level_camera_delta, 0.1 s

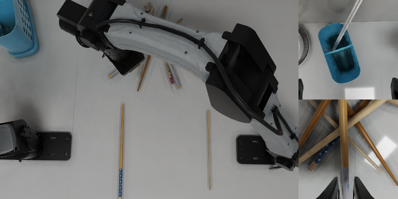R -58 668 226, 12 99 9, 60 0 -80, 18. L -341 417 286, 3 89 45, 100 -1 -4, 98. Camera 712, -1 98 18, 100 1 0

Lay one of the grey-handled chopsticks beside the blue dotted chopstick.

R502517503500500498501 L500500500
